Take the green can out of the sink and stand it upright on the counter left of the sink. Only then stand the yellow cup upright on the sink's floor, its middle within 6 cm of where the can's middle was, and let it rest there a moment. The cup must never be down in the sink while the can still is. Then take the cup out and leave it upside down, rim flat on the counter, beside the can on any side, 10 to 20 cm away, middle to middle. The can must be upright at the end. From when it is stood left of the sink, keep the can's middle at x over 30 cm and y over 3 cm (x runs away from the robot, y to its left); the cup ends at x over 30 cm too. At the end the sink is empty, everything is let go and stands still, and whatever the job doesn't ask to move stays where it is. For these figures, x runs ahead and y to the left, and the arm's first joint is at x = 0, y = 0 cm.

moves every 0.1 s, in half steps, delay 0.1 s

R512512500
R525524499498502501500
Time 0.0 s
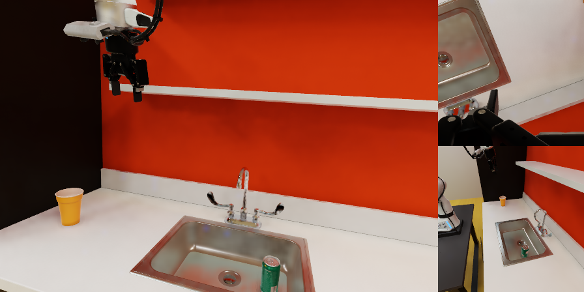C510 R438504409498597526418484555088e412440274

R547544501496504500500
R564560502496506500500
R564558502
R569562504496504498500
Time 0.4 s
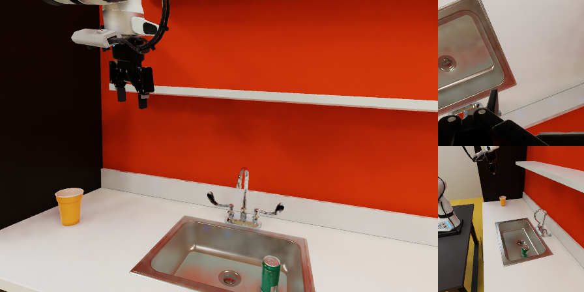C510 R443509409497597524420483557088e413440276

R571564503495502496500
R577568501494504497500
R560552500
R563554500
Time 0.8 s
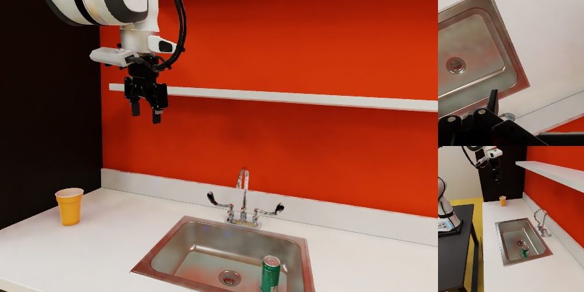C510 R452519410498598522422485560088e415438282

R566556501496502498500
R573562499496502498500
R559550498
R562554499495502496500
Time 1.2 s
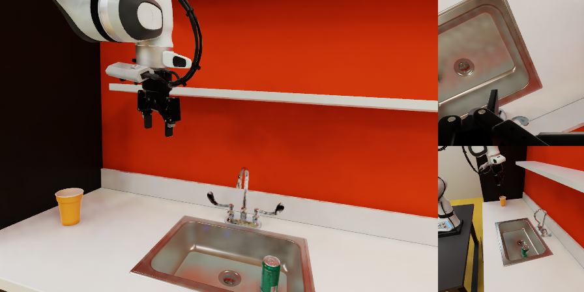C510 R460526410498598520423486563088e417437287

R566556501495502496500
R573564502494502497500
R560550500
R563554500496502498500
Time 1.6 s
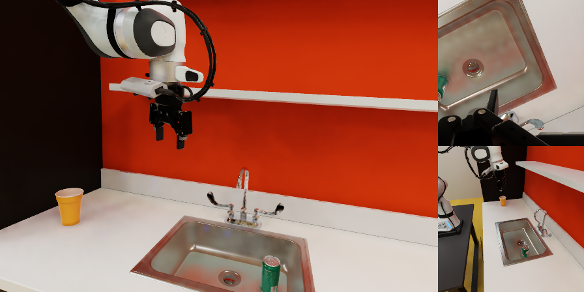C510 R468535410499598517425488565088e420437293

R568554505496502498500
R576560504494504497500
R563546505
R567550507495502499500
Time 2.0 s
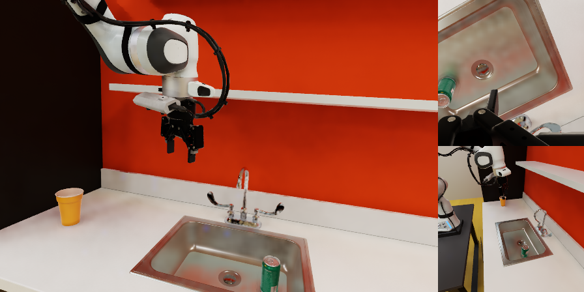C510 R477544409499599515427489568088e424437301

R570552508496502498500
R578560507495502499500
R563548505
R565552508495500499500
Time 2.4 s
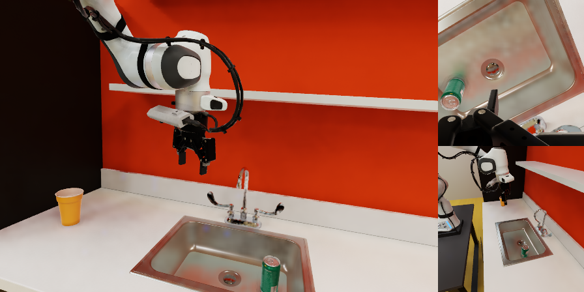C510 R486552409499599512429491569088e428438308

R568554509495502499500
R575560509
R562548508496502498500
R565552508496502498500
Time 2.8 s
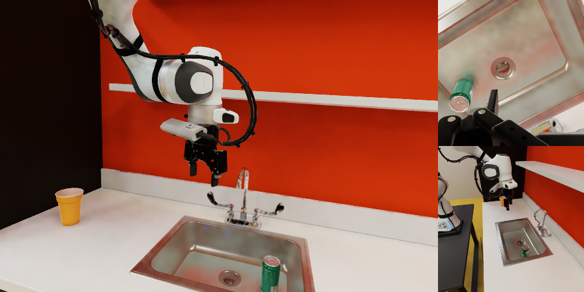C510 R494560410500600510430493571088e433440316

R568554509496502500500
R575560509496504500500
R562548508
R563554509496502500500
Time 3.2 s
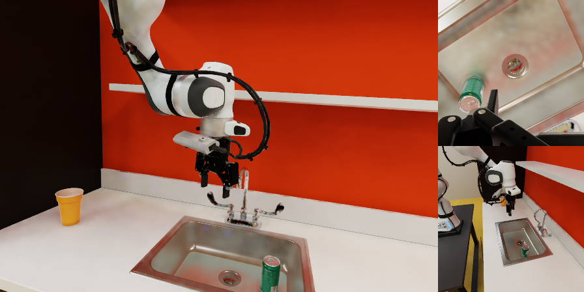C510 R501567410500600507432495573088e437443322

R564556511497502502500
R572562511497504502500
R560550511
R564554511498502501500
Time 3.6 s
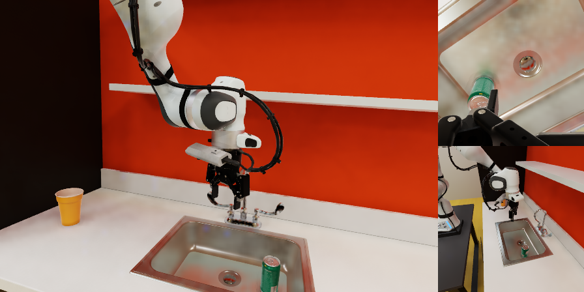C510 R509575410500600504433497574088e443447329

R567558512498502501500
R574564512498504501500
R560552511
R562556510
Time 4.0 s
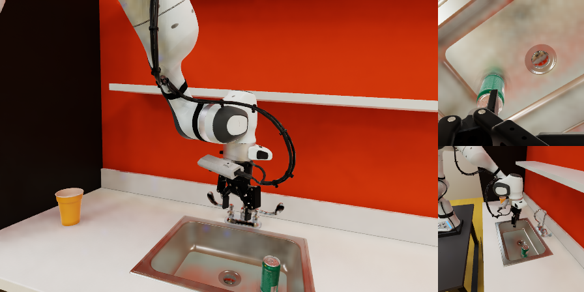C510 R517583410500600502435499576088e448452336

R564560511498502501500
R572566511
R560552511
R563558512
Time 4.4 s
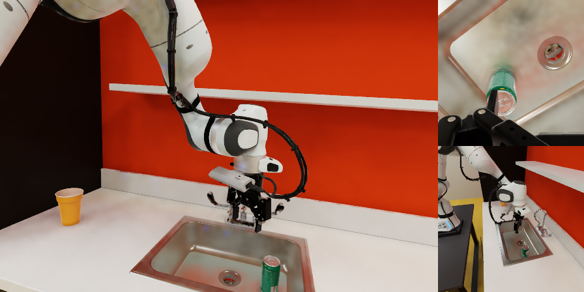C510 R527592410500600500437500577088e454460342

R564560511500500500500
R567564512
R557554511
R554550513501500502500
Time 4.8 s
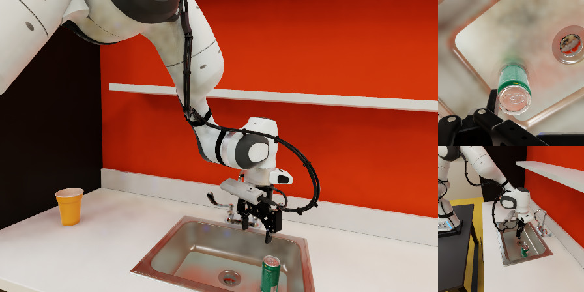C510 R534600410501600499437501578088e460467346

R547544512
R542538513
R535534512
R529528511
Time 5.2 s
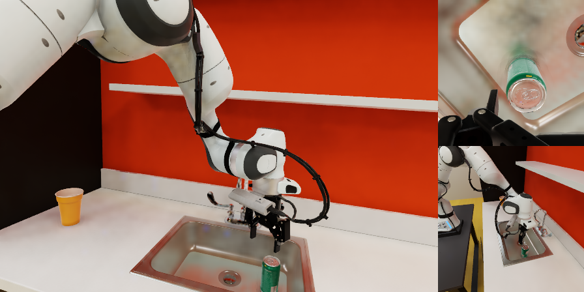C510 R540606410501600499438502578088e464473348

R522522510
R518518508
R516516507
R516516507
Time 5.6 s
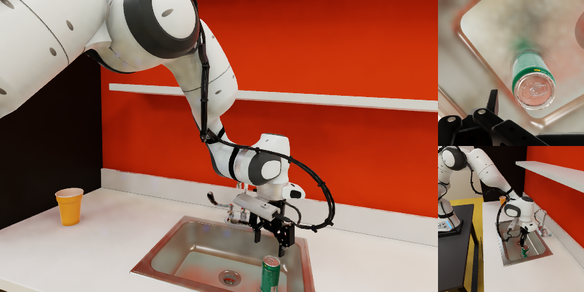C510 R543609411502600499438502578088e466476350

R513516506
R508514507
R504510507
R501506506
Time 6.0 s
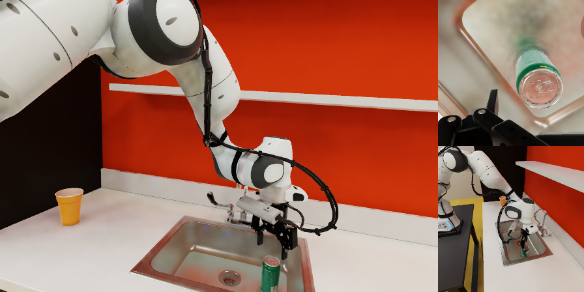C510 R545611411502600499438502578088e467478350

R500502507
R499500505
R498500504
R497502502
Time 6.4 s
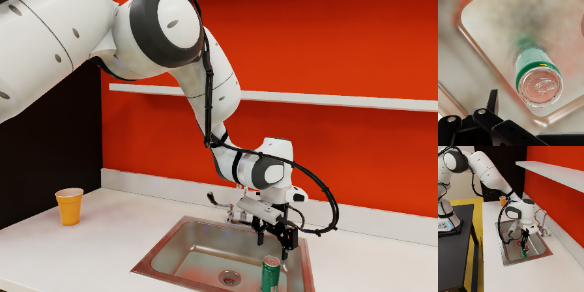C510 R546611411502600499437502578088e467479350

hold
hold
hold
hold
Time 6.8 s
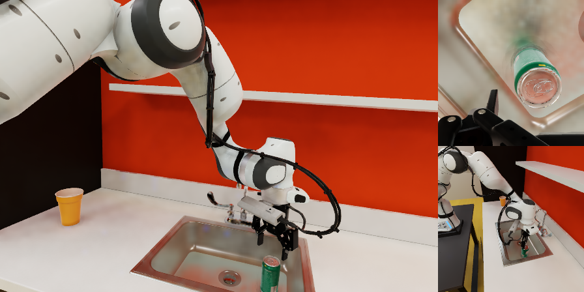C510 R545611412500600500437500578088e468479350

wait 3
R501512502
R503524501
R505546504
R507564508
R511574510
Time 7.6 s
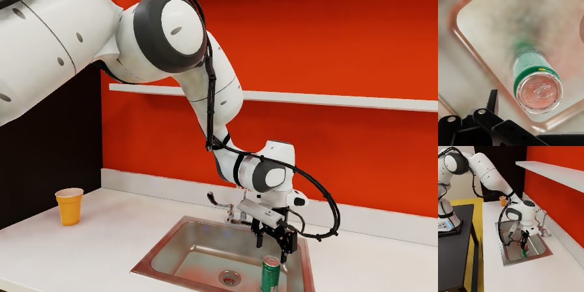C510 R545616411499600499437500578088e469482351

R514576513
R515564514
R515550514
R514528513504502495460
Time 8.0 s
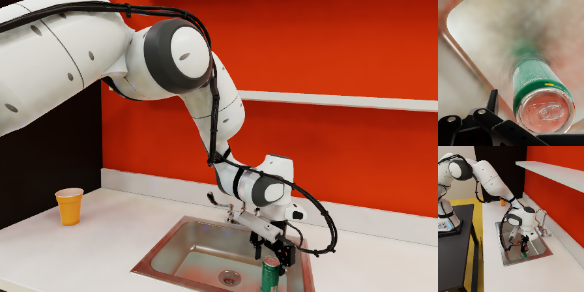C510 R545625412498600498437500577088e471488353

R513512511504502495460
R512502509503502498460
R508498507503502498460
R507500505503502498460
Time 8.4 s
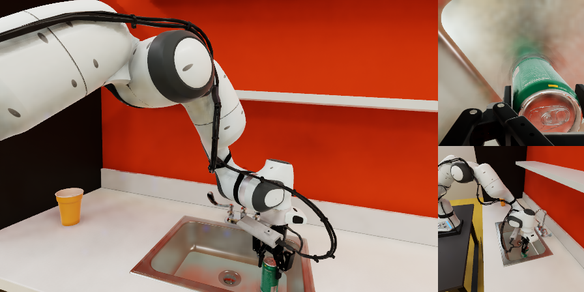C510 R546627413498600499437500578060e472491353

R504500502501500497460
R504500502501500497460
R502500503501500497460
hold
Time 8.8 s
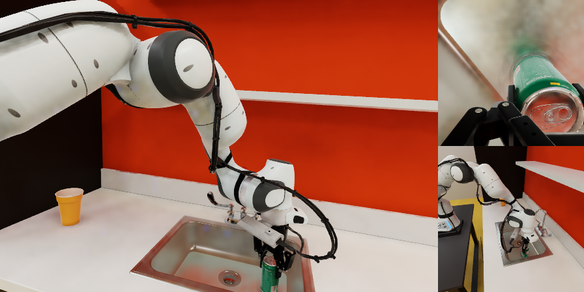C510 R546627413499600500437500578057e472491353

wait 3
R499488498
R499474498
R499448498
R499422498
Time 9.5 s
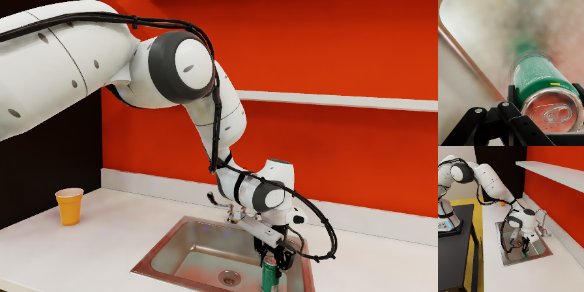C510 R547627414500600500437499578057e472491353

R498396497
R492378491
R484384481
R481396476493500504490
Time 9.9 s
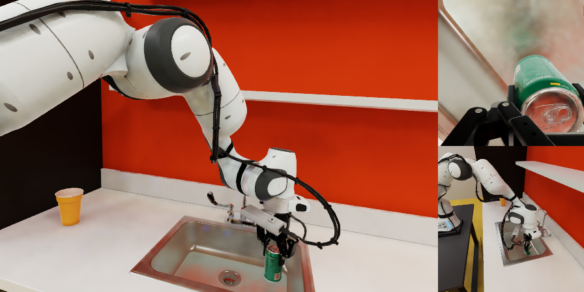C510 R549617417501600503437498578057e471486352

R480428470492500502490
R482454469492500502490
R484474468491500501490
R486482471491500501490
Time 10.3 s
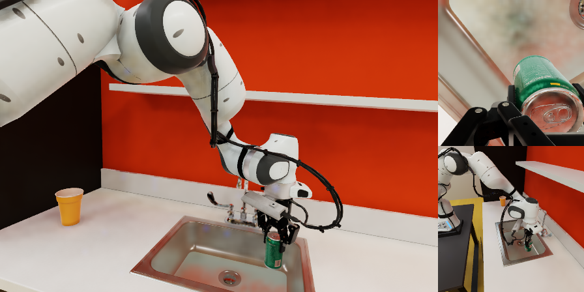C510 R548609417500600503437497578057e469480350

R487480473491500501490
R490478476493500500490
R491476480
R492480486
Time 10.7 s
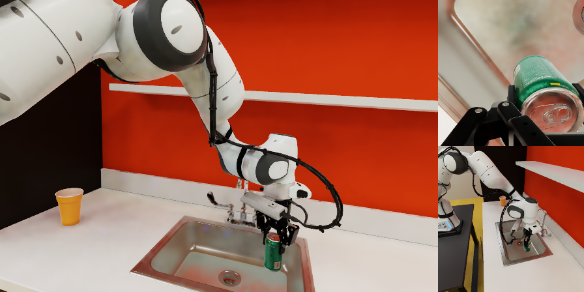C510 R547608415500600501437499578057e469479350

R493486492
R497496495
hold
R503506501
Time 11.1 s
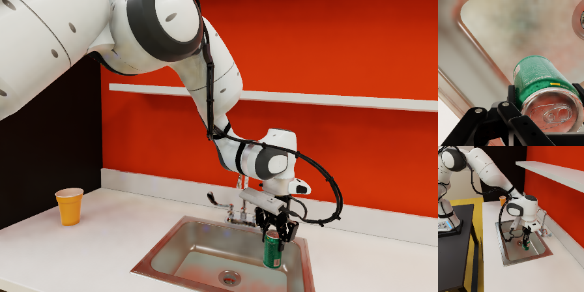C510 R546605413500600500437500578057e467477349

R504506502
R506504506
R506504506
R506504506
R506504506
R506504506
R506504506
R506504506
R506504506
R505504504
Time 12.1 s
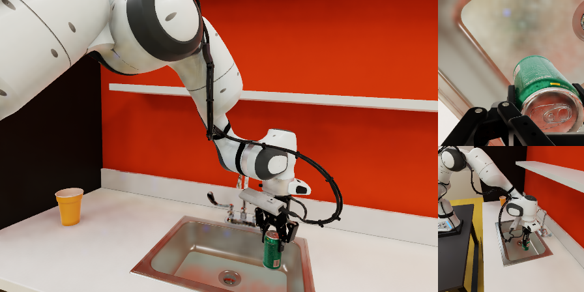C510 R546605413500600500437500578057e467477349

R502504503
R502504503
hold
hold
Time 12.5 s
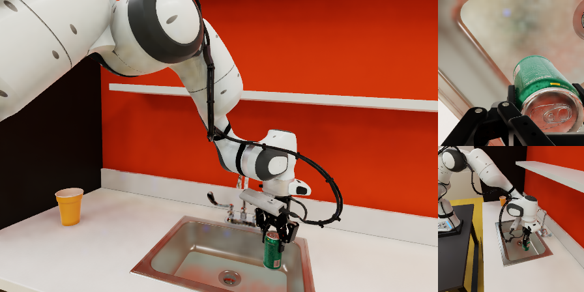C510 R546606413500600500437500578057e467477349

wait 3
R490486499
R480472498501504502490
R454448497501510502490
R430426495501514502490
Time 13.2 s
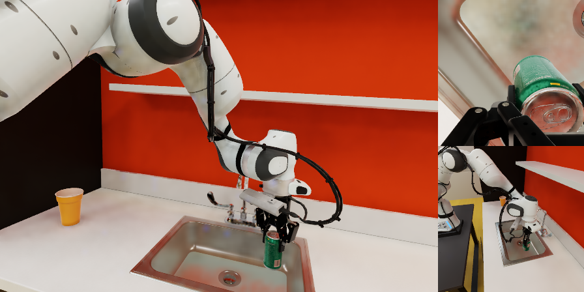C510 R547606414500600500438500579057e467477349

R403418489499514503490
R388420479498516501490
R382426469497516502490
R410446465497512502490
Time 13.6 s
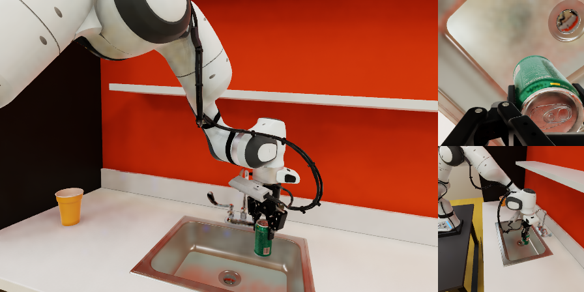C510 R537597417500600501444499583057e461470348

R410460465498510501490
R409472463498512501490
R398478464500514500490
R416480468499510498490
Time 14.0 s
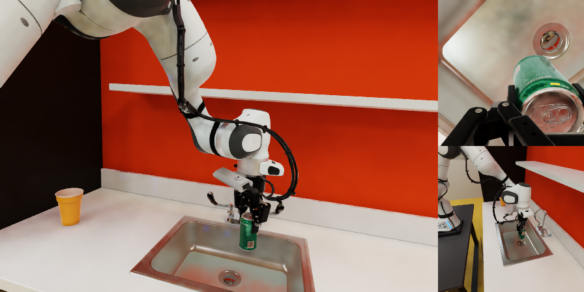C510 R525593415499600500449499586057e455462345

R411478471499510498490
R408478470499510498490
R397480470500512500490
R418480471500510500490
